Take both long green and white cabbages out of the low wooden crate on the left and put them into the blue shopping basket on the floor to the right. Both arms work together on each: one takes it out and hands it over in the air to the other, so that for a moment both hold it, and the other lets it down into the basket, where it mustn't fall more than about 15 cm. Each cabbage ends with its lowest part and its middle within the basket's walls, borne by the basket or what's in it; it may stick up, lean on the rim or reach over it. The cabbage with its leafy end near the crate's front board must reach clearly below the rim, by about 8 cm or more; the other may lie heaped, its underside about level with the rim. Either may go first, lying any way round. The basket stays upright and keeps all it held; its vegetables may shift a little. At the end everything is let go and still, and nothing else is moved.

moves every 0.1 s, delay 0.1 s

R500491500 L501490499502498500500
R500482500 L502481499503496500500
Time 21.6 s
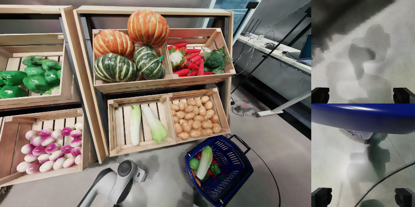C551 R581715204498600501589502454078e531628101 L465713258502600500591498459079e418629152

R500461499 L505457497507490500500
R499442498 L506438494509486500500
R498428497 L507423492511482500500
R498421497 L506417490513481500500
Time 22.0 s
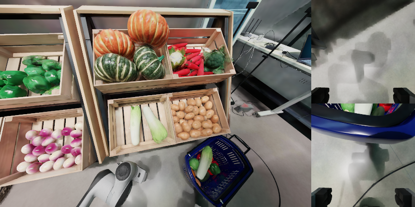C551 R582705205498600501589502454078e531629099 L467702259503600507594500467079e417631147

R498422502501502499500 L505416490513480500500
R499424508501504498500 L504418492512480500500
R500430520503507497500 L504421501511479501500
R500434529503509495500 L503423510511479501500
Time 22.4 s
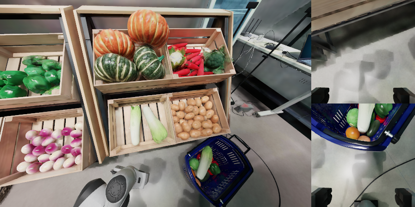C551 R582682206500600505588502453078e529630096 L469676257502597522599501484079e417637138

R501441541505512494500 L502429527510480501500
R503447550505514493500 L500435541508482502500
R505458551505514493500 L499451550505485502500
R507467550505513494500 L499466555502488503500
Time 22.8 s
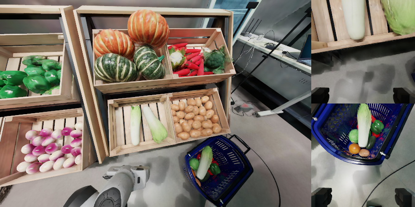C551 R582663217508599513583501444078e529629101 L470654263499593536600500502079e423636138

R509473547505513494500 L500476556500490502500
R509481536503510495500 L502485546500492502500
R509481535503510494500 L502491547501493502500
R508479537504511493500 L501495549502493502500
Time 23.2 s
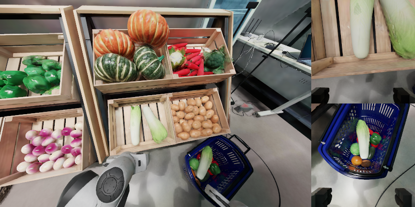C551 R582655229514597518577501436078e531625109 L469647276496592538599500510079e428630148

R508476540505512492500 L499498553503493502500
R506481534504510494500 L499499544502494501500
R506483531504509494500 L499509538501496501500
R507485528503508495500 L500515530500497501500
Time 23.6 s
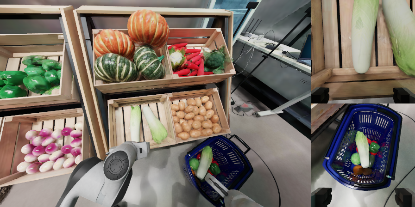C551 R583648238522595522571500429078e532624115 L468646287494592540599500515079e431626156

R507486526503507495500 L499519525
R506487524503507496500 L499519521
R506490521502506496500 L498518518
R506492517502505497500 L498516514
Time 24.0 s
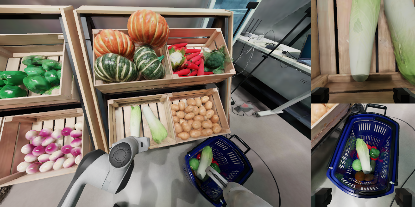C551 R584644244527593524566501425078e533623120 L468650293494592539599500516079e433624161

R505494515501504497500 L498514512
R505495513501504497500 L497513510
R504495513501504497500 L497513510
R504495513501504497500 L497514509
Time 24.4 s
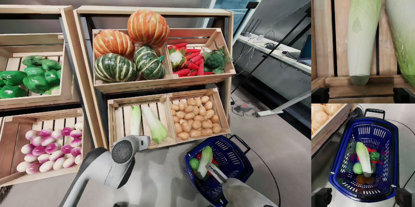C551 R585642247529592525564501423078e534622122 L468653296493592539599500516079e433624163

R504495513501504497500 L497514509
R504497510501503498500 L497512508
R504499508 L498509507
R504500506 L498507506
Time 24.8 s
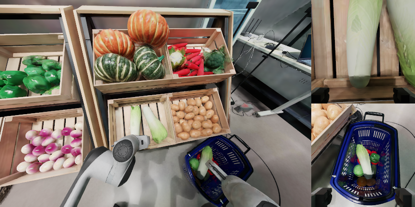C551 R585641249531592526563501422078e535622124 L468655297493592539599500516079e433624164

R504500505 L498506505
R503500505 L498506505
R503501505 L498506505
R503501504 L498506505
R503501504 L498506505
R503501504 L498505504
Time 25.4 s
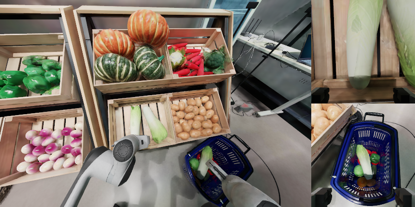C551 R585640249531592526563501422078e535622124 L468656297493592539599501516079e433624164

R503501504 L499504503
R503501504 L500502502
R503501504
R502501504
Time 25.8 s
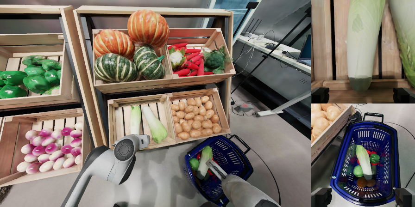C551 R585641250531591526562501422078e535622124 L467657298492592539599501517079e433623164

R501500502
hold
hold
hold
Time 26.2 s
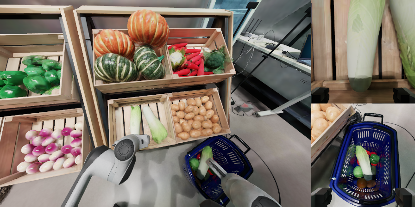C551 R586641251532591525562501421078e535622125 L467657298492591540599501517079e433623165

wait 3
L498507502
L497515504501501501500
L495529509500502501500
L494538511500503501500
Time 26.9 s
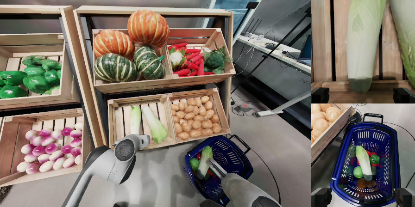C551 R586641251532591526562501421078e535622125 L467659299492591540599502517079e434623165

L495534510499503501500
L495532511499503500500
L495526511
L495522511
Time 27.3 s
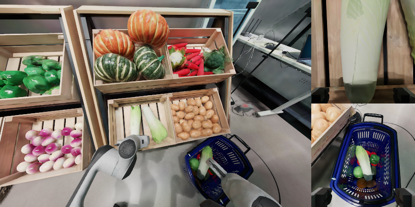C551 R586641251532591526562501421078e535622125 L466669302491591540599502516079e434623167

L495515508
L496513507
L496511506
L496510506
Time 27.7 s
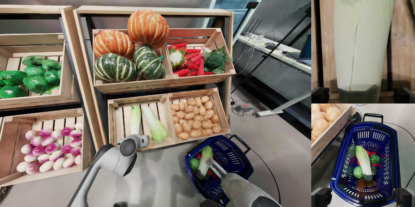C551 R586641251532591526562501421078e535622125 L465674305492591540599502516079e434622170

L496510506
L496510506
L497510506
L497510506
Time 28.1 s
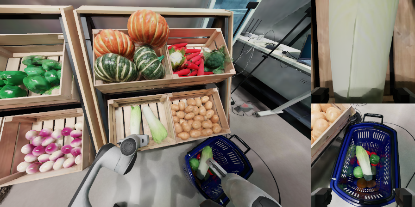C551 R586641251532591526562501421078e535622125 L465677306492591540599502515079e435622171

L497508505
L497505504
L497503503
L497501502500502501460
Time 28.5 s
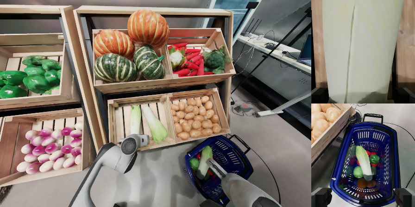C551 R586640250532591526562501421078e535622125 L465679307492591540599502515079e435622173

L497501501500502501460
L498500501500502500460
L498500501500502500460
L498500501500502500460
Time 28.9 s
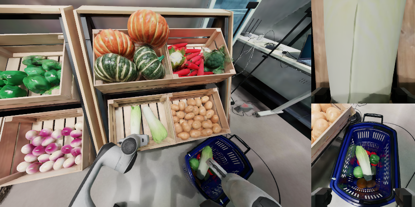C551 R586641250532591526562501421078e535622125 L465679307492591540599503515074e435622173

L498500501
L498500501
L498500501
L498500501
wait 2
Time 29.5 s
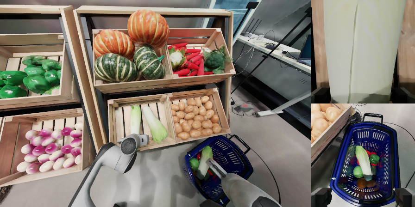C551 R586641250532591525561500421078e535622125 L464679308492591541599503514074e435622173

hold
hold
L501501499
L502501499
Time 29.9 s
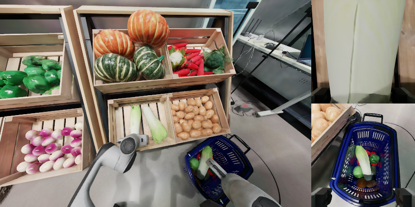C551 R586641250532591525561500421078e535622125 L464679308492591541599503513074e434622173

L502501499
L502501499
L502501499
L501501499
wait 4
R498500500502499502500 L501490498
R496500498504497505500 L502479496
R492499497506495508500 L503465491499501498490
R490499496509493511500 L504452486498502496490
